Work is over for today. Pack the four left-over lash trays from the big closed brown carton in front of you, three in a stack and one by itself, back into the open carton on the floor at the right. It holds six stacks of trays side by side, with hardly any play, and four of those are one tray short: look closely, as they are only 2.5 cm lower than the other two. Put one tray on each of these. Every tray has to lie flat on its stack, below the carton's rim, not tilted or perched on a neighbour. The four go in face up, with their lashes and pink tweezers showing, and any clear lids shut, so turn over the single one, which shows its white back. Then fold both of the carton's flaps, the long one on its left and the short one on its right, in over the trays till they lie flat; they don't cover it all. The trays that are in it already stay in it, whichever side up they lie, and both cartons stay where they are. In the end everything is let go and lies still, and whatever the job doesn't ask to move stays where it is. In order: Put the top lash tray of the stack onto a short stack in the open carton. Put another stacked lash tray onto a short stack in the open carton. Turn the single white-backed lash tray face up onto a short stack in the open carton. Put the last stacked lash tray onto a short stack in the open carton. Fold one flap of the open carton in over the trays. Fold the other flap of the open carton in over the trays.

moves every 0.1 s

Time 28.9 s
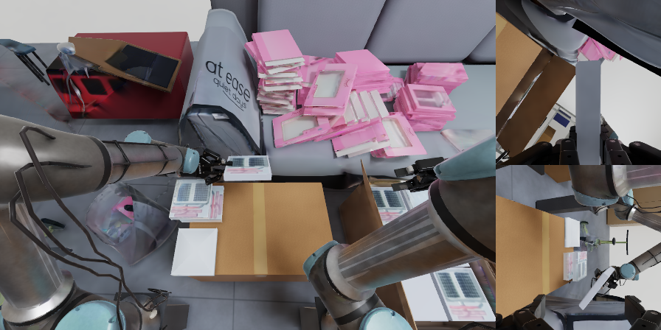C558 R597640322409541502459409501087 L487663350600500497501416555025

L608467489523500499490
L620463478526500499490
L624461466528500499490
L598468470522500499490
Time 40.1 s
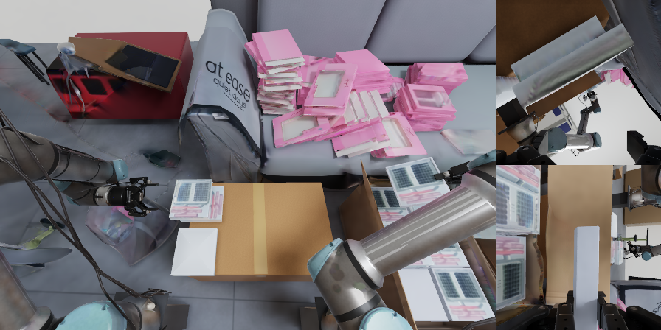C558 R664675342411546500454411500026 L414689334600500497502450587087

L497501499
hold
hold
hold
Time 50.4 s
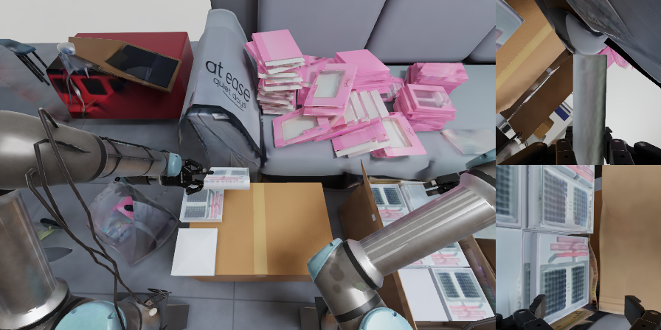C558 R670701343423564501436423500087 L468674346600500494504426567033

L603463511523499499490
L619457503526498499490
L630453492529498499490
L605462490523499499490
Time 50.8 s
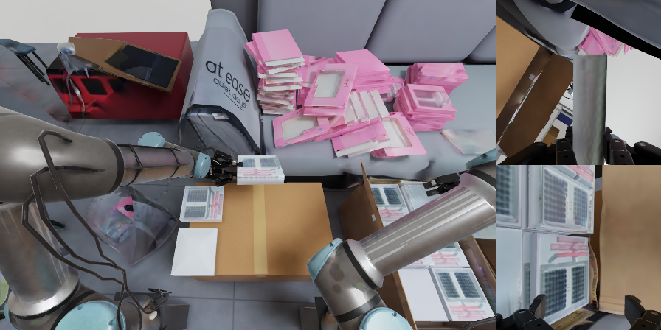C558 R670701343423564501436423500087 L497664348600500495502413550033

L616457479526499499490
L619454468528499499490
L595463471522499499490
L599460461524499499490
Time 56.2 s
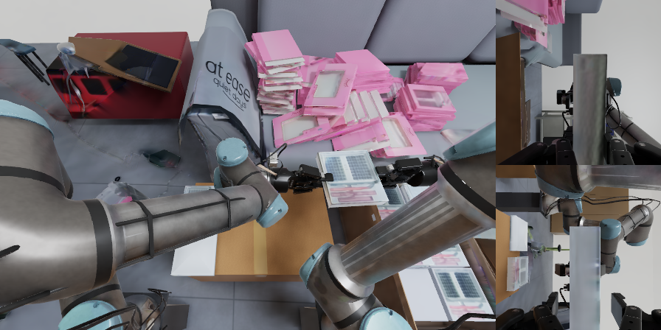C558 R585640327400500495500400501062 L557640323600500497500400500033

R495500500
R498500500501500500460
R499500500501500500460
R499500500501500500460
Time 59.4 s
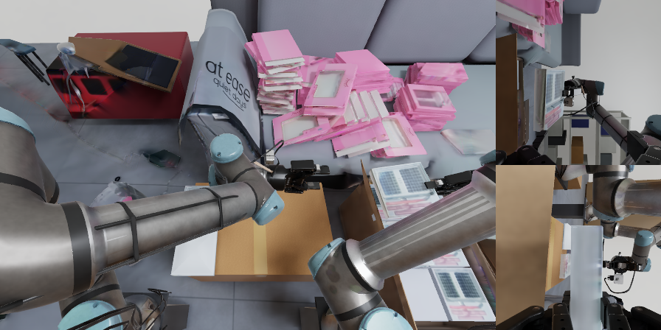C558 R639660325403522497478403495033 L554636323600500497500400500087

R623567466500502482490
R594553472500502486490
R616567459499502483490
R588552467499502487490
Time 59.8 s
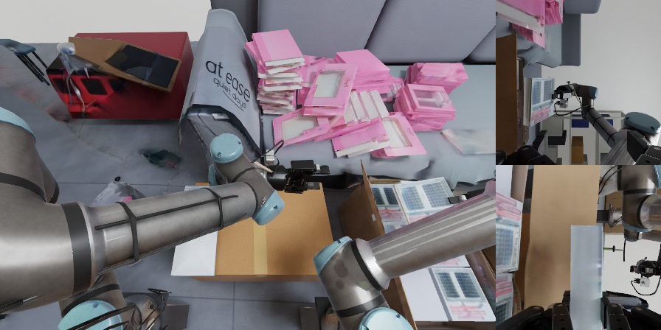C558 R664674317406535499465406495033 L554636323600500497500400500087

R603562454498502484490
R606566446497503483490
R584553455497502486490
R579551455497503487490
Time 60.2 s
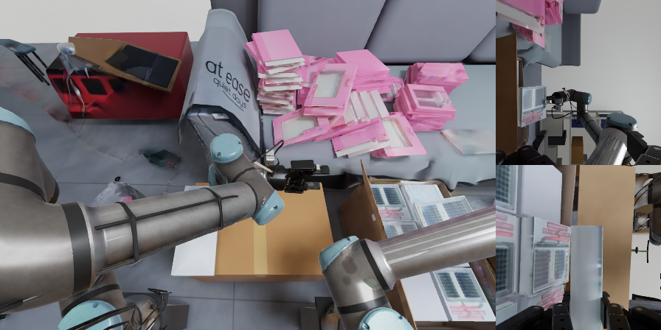C558 R688688306411546500454411498033 L554636323600500497500400500087

R559539464497502490490
R541528474498502493490
R526518484499501495490
R514510491
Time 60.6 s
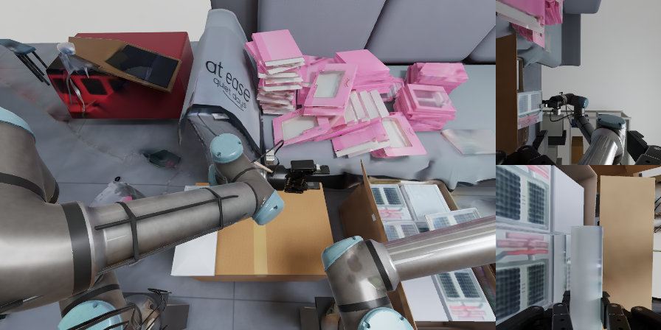C558 R699696299415552500448415500033 L554636323600500497500400500087

R507505496
R503502498
hold
hold
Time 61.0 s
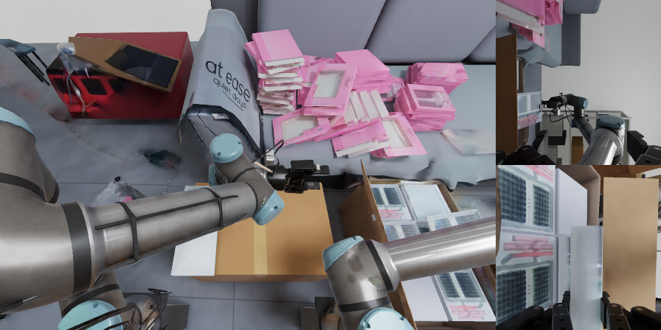C558 R701697298415553500447415500033 L554636323600500497500400500087

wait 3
L497502502
L489507508497500500500
L477515516492500500500
L460526525487500500500
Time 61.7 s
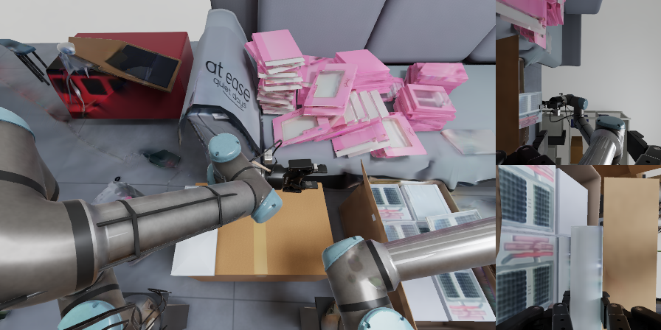C558 R700697298415553500447415500033 L552637325600500497500400502087

L442536533481500500500
L423546539476500500500
L404554540471500501500
L386561538467500501500
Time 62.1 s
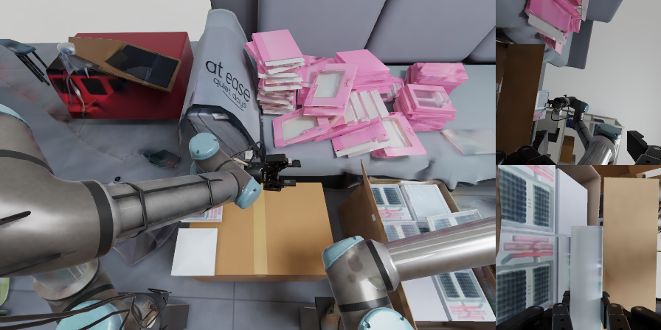C558 R701697298415553500447415500033 L535647334600500497500402521087

L407549527473500501500
L395553520470500501500
L384556511468500501500
L405545506474500501500
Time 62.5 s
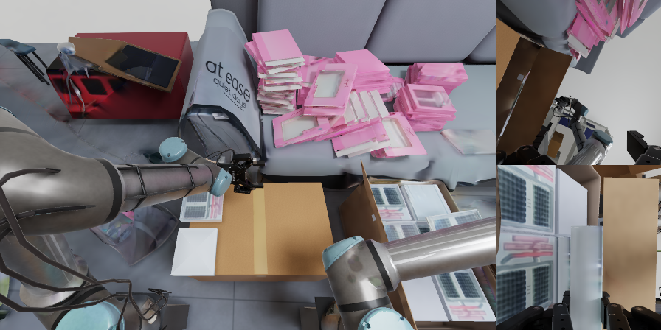C558 R700696298415553500447415500033 L510660340600500497501410544087

L390550497470500501500
L380554485466500501500
L402544484472500500500
L391548472468500501500
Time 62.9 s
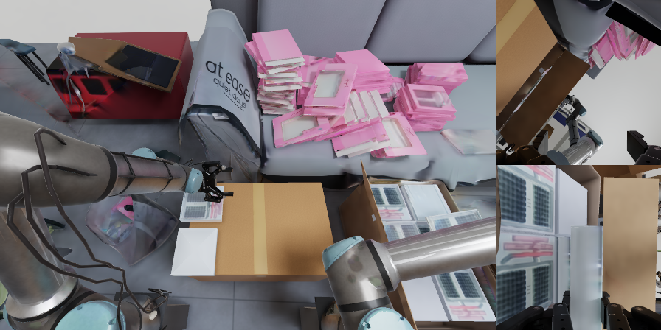C558 R700696298415553500447415500033 L484672338600500497501424565087

L386550458466500501500
L409540463472500501500
L403542449469500501500
L403543437467500501500
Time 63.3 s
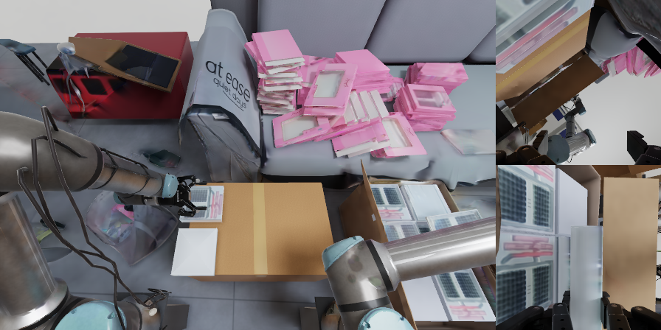C558 R701696298415553500447415500033 L459683329600500498502443582087

L401544423464500501500
L423535435471500501500
L429534429470500501500
L437531425471500501500
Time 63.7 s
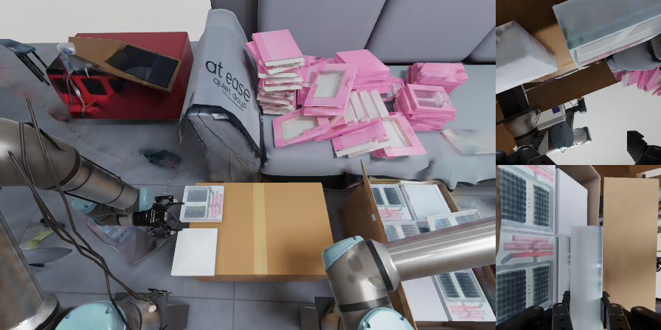C558 R701696298415553500447415500033 L439692313600500498502466594087

L442530421471500501500
L449527420472500501500
L459523426474500501500
L470519438479500500500
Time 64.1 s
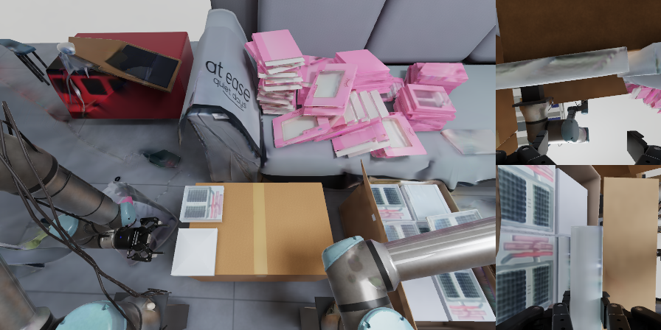C558 R701696298415553500447415500033 L426699295600500498502489599087

L480513453484500500500
L488508469490500500500
L493505482494500500500
L497502490497500500500
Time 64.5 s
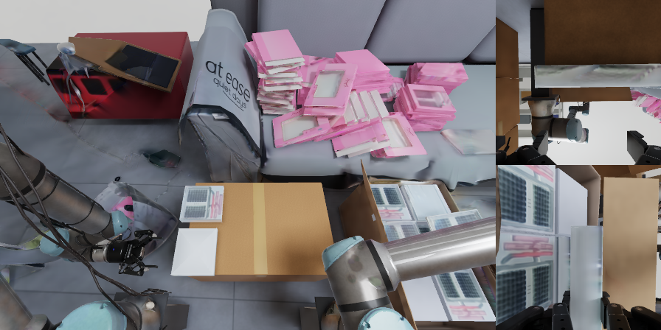C558 R701696298415553500447415500033 L422701286600500498502499600087

L498501495
L499500497
hold
hold
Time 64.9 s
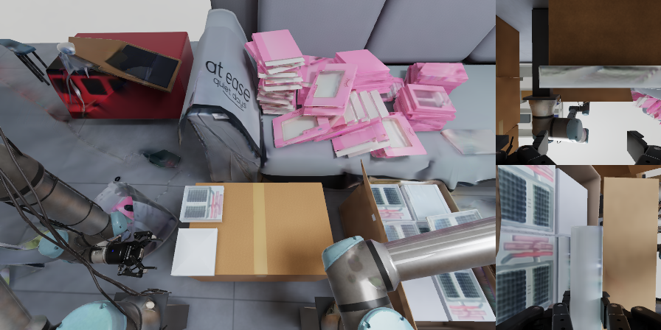C558 R701696298415553500447415500033 L422701285600500498502500600087

hold
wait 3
L501503502491500500500
L501506503483500500500
L502509504475500501500
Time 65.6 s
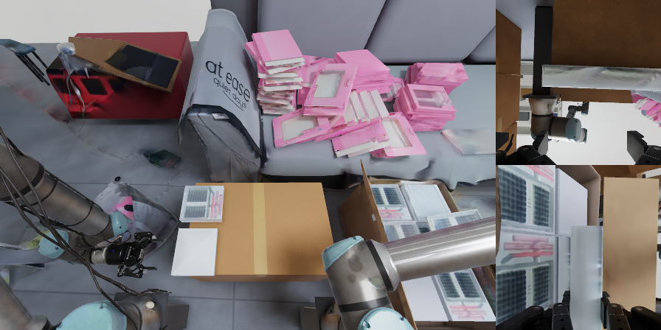C558 R701696298415553500447415500033 L422702285600500498502506600087

L502512505470500501500
L502513505468500501500
L502513505466500501500
L502513505466500501500
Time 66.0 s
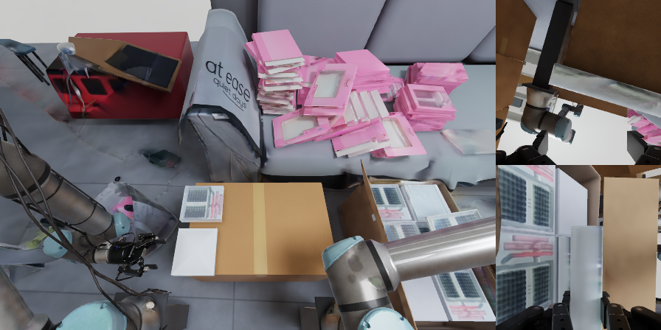C558 R701696298415553500447415500033 L422705286600500498502531595087

L502513505466500501500
L502513505466500501500
L502513505465500501500
L502513505465500501500
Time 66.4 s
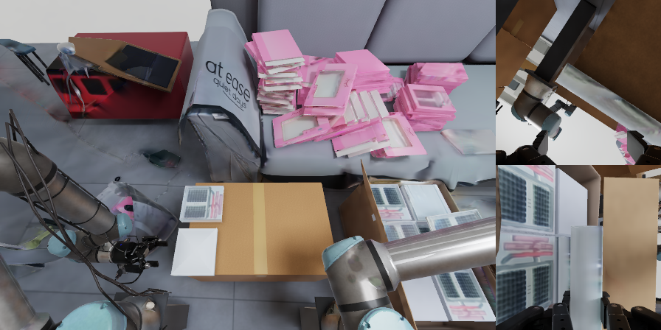C558 R701696298415553500447415500033 L423708287600500498502557582087

L502513505465499501500
L502513506465499501500
L502513506465500501500
L501513506465500501500
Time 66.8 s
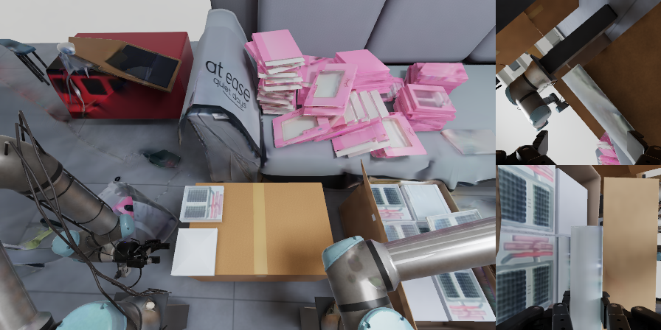C558 R701696298415553500447415500033 L423711288600500498501579562087

L501513505465500501500
L502514505466500501500
L502514505466500501500
L502514505466500501500
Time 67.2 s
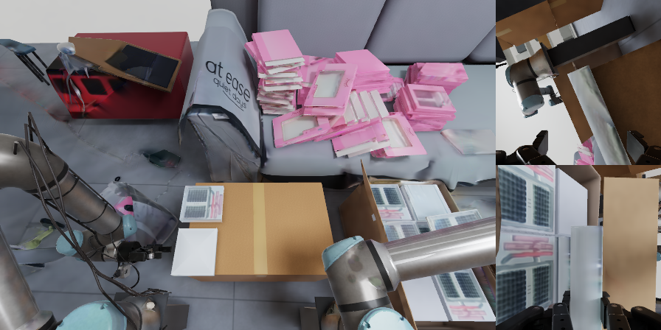C558 R701696298415553500447415500033 L424714289600500498501593537087

L502513505465500501500
L503513505468500500474
L505512505470500500474
L509511504478500500474
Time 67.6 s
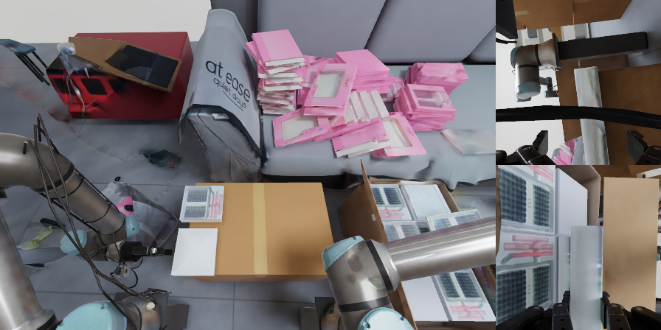C558 R701696298415553500447415500033 L424717290600500498500599510079

L513510503485500500490
L515507502491500500489
L516505501496500500500
L517503500
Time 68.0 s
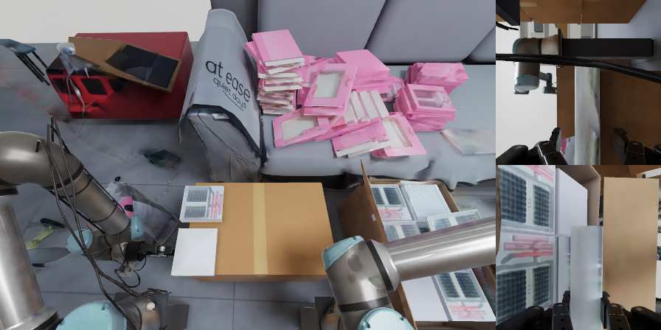C558 R701696298415553500447415500033 L428719290600500498500600501061

L516501500
R500506500 L516501500
R501512499 L515500500
R501518499 L512500500
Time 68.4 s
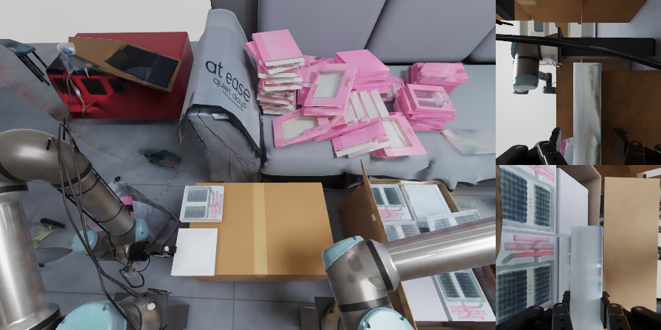C558 R701698298415553500447415500033 L431719290600500498500600500061

R501521499 L508500500
R500523499 L505500500500500500460
R500524499 L502500500500500500460
R500525499 L501500500500500500460
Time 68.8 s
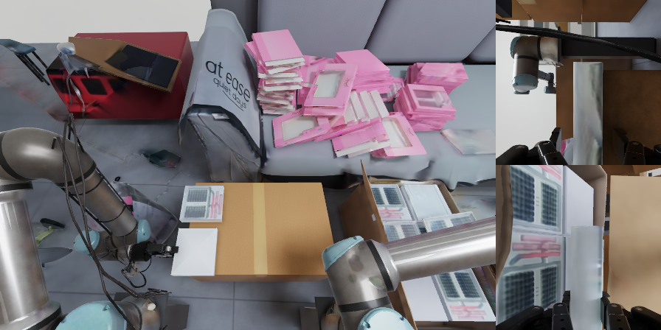C558 R701703298415553500447415500033 L433719290600500498500600500053

R500525499
R500523499 L500500500500500500460
R500521499 L500500500500500500468
R500518499 L499494500500500500470
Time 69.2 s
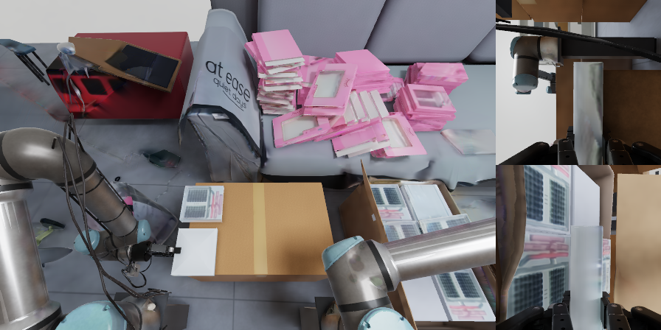C558 R701708298415553500447415500033 L433719290600500498500600500030

R500515499 L499488500500500500470
R500511499 L498483500502500500470
R500507499 L498479501505500500490
R500504500500500500514 L498479501512500500490
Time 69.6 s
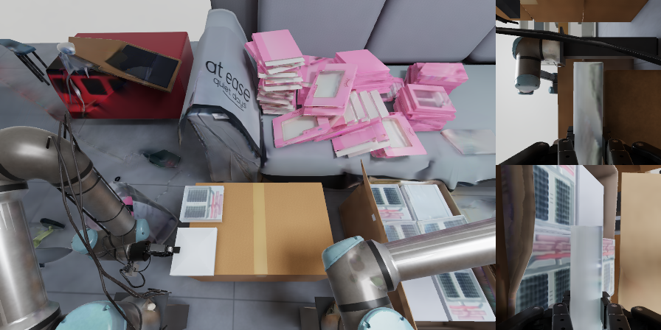C558 R701711298415553500447415500033 L433715290600500498500600501030

R500502500500500500511 L499479502518500500490
R499504500500500497515 L499480502524500500490
R497506500500500493515 L500481503529500500490
R497508500500500490517 L500482503532500499490
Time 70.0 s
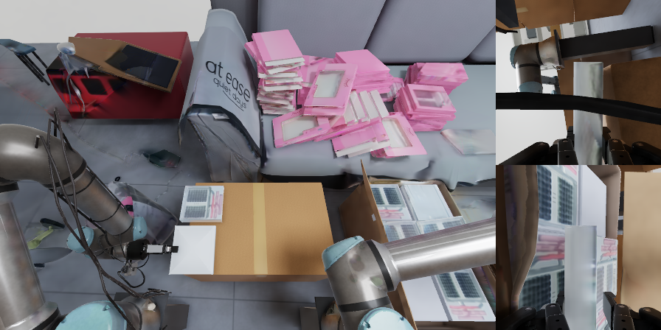C558 R700713298416555500445416500046 L433711291600500498500598519030

R498507500500500487507 L501482503534500499490
R498507500500500486509 L501483503535500499490
R498507501500500486508 L501483503535500499490
R499507501500500486510 L501483503535500499490
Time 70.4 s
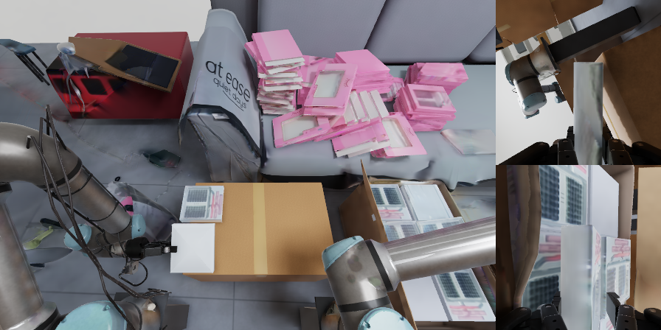C558 R700715298423563500437423500054 L433707291600500498501589546030

R500507501500500486509 L501484503535500499490
R504505501500500489505 L501484503535500499490
R507503501500500492505 L501485503535500499490
R511500501500500495500 L501486504535500499490
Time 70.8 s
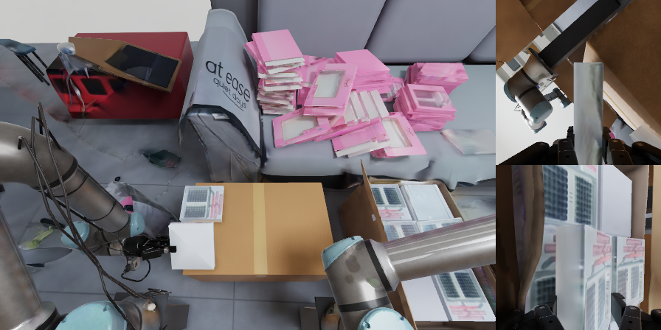C558 R700717298429570500430429500061 L433703292600499498502572569030

R514499501500500497500 L501487504535501499490
R516498501 L501488504535501499490
R517498501 L501490503535501499490
R517499500 L501492503535500499490
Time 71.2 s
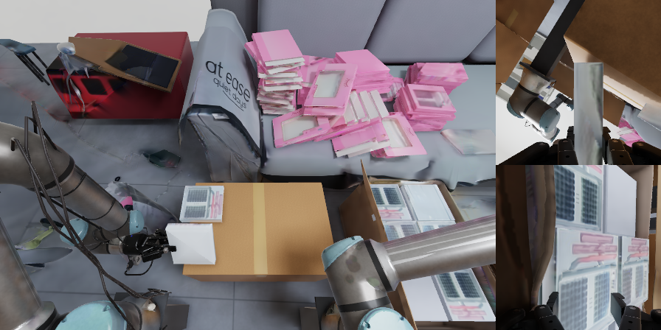C558 R704717298430572500428430500061 L434700293600499497503549587030

R517498500 L501493503535500499490
R513498500 L501495504535500499490
R509498500 L501495504535500499490
R507493500 L501495504534500499490
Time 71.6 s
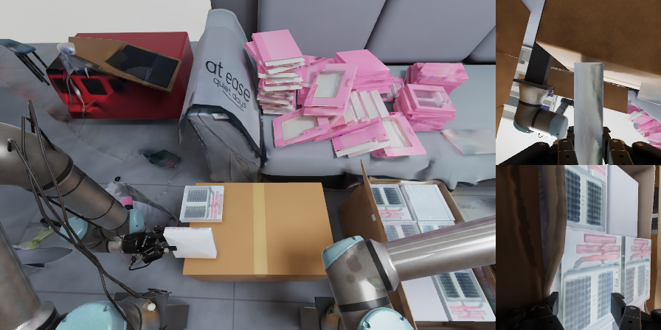C558 R707717298430572500428430500061 L434699293600499497503522597030

R507487500 L501495504534500499490
R505488500 L501496503526500499490
R504485500500500500526 L501496503524500500490
R504484500500500500526 L501496503523500500490
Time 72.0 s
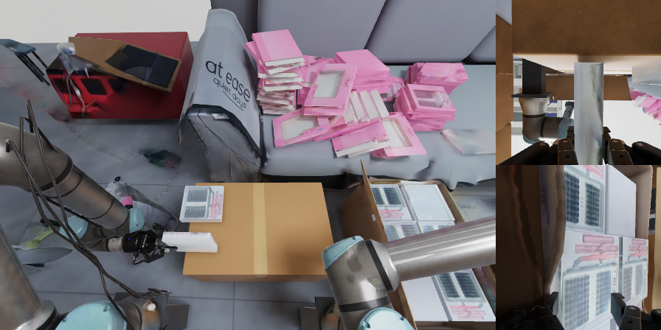C558 R708715298430572500428430500061 L434698294600499497503498600030

R503485500500500500526 L500496502519500500490
R503483500500500499526 L500496502520500500490
R502482500500500499512 L500495502519500499490
R501483500 L500495502518500499490
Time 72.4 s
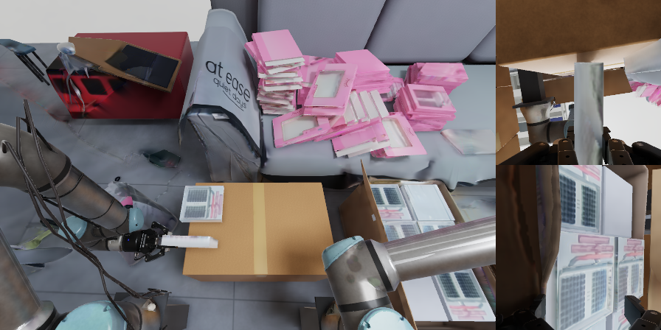C558 R709712298430572500428430500087 L434698294600500497503482598030

R501483500 L501495502518500499490
R501484500 L500495502517500500490
R501485500 L500496503517500500490
R501486500 L500496502515500500490
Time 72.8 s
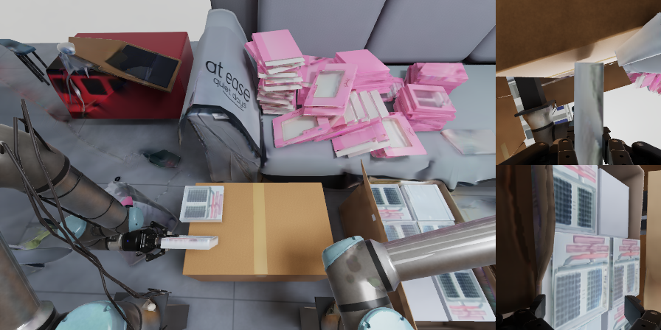C558 R709709298430572500428430500087 L434697295600500497503468595030

R500487500 L500496502514500500490
R500487500 L500497502513501500490
R500488500 L500497501511501500490
R500489501 L500497501510500500490
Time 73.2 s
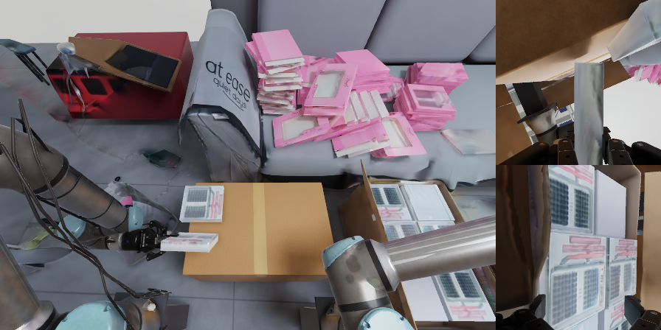C558 R709706298430572500428430500087 L435696295600500496503459591030

R500490501 L500497501509500500490
R500491501 L500497501509500500490
R500491501 L500498501508500500490
R500488501 L500493501506500500490
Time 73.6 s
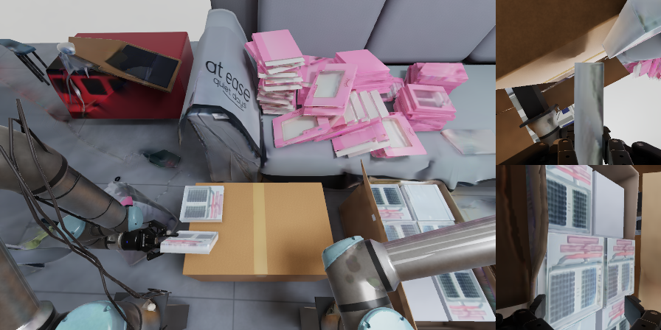C558 R709705298430572500428430500087 L435695295600500496503452588030

R500484500 L500489501504500500490
R500486500 L500489501
R500488500 L500491501
R500492501 L500494501
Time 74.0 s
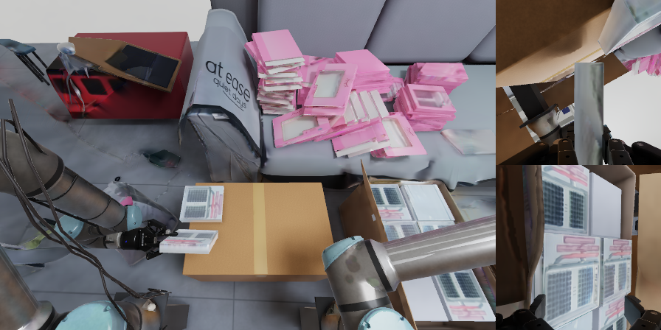C558 R709702298430572500428430500087 L435693295600500496503450587030

R500494501 L500497500
R500496501
R500498501
hold
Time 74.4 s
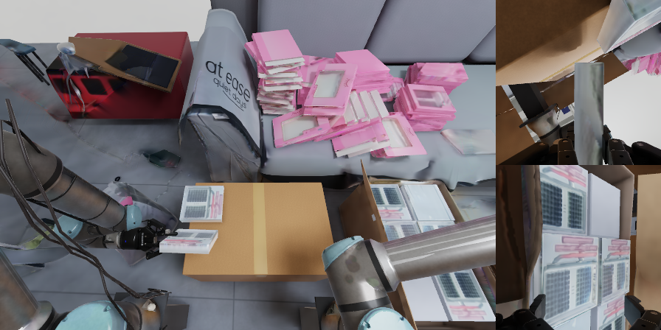C558 R709701298431572500428431500087 L435693295600500496503450587030

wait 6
L502499504
L508496514503500499490
L519492529508500499490
L533486548513500499490
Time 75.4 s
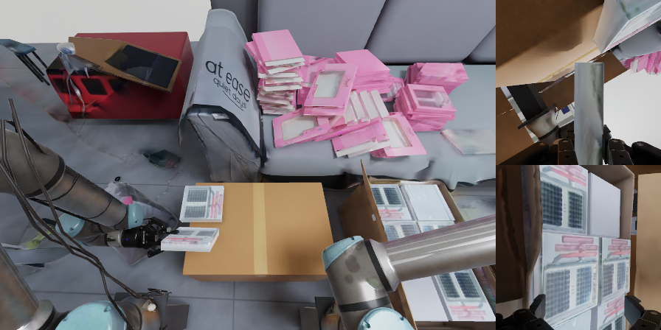C558 R709701298431572500428431500087 L436692298600500496503448585030

L551479565519500499490
L571472578524500499490
L593464586529500499490
L578469568523500499490
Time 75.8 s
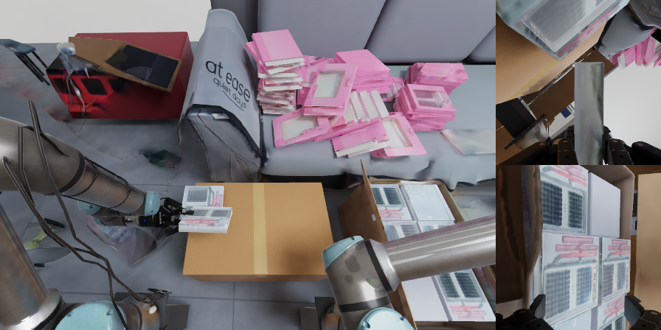C558 R709701298431572500428431500087 L451686315600500496503434575030

L596463566526499499490
L613456561528499499490
L594463547523499499490
L614455543526499499490
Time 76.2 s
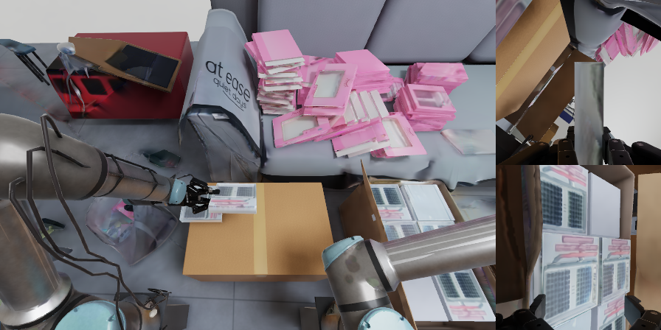C558 R709701298431572500428431500087 L474677330600500497502419559030

L631447533529500499490
L608456523523500499490
L624449513526500499490
L632443500528500499490
